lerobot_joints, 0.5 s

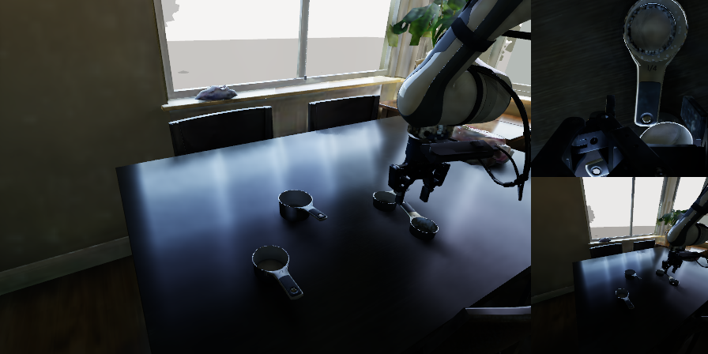R joints 4 34 -15 -117 16 150 -5, 577 -114 55, -1 0 -100, 30 95 0, 64. Camera 207 502 439, 78 -43 -46, -48 -88 0
{"j1.pos": 4.2, "j2.pos": 34.2, "j3.pos": -14.6, "j4.pos": -116.9, "j5.pos": 16.5, "j6.pos": 149.5, "j7.pos": -4.7, "grip.pos": 73}

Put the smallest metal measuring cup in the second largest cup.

{"j1.pos": 4.6, "j2.pos": 34.9, "j3.pos": -14.9, "j4.pos": -116.2, "j5.pos": 16.8, "j6.pos": 149.5, "j7.pos": -3.3, "grip.pos": 85}
